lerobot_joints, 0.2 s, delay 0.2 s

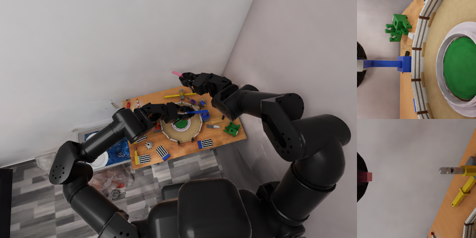R joints 28 -177 -9 -114 26 30 -16, 588 -25 218, 65 60 -48, -67 74 1, 12. L joints -81 48 -77 -113 -111 -34 28, 435 -43 142, 6 -86 -50, 100 7 0, 12. Camera 163 52 908, 31 -4 -95, -15 -99 -1
{"right_j1.pos": 28.5, "right_j2.pos": -176.9, "right_j3.pos": -9.0, "right_j4.pos": -113.6, "right_j5.pos": 25.9, "right_j6.pos": 29.7, "right_j7.pos": -16.1, "right_grip.pos": 12, "left_j1.pos": -81.1, "left_j2.pos": 48.3, "left_j3.pos": -76.9, "left_j4.pos": -112.8, "left_j5.pos": -111.3, "left_j6.pos": -33.7, "left_j7.pos": 28.4, "left_grip.pos": 13}

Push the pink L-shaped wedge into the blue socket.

{"right_j1.pos": 34.0, "right_j2.pos": -177.5, "right_j3.pos": -8.2, "right_j4.pos": -98.7, "right_j5.pos": 47.8, "right_j6.pos": 25.7, "right_j7.pos": -28.3, "right_grip.pos": 0, "left_j1.pos": -81.1, "left_j2.pos": 48.3, "left_j3.pos": -76.9, "left_j4.pos": -112.8, "left_j5.pos": -111.3, "left_j6.pos": -33.7, "left_j7.pos": 28.4, "left_grip.pos": 0}
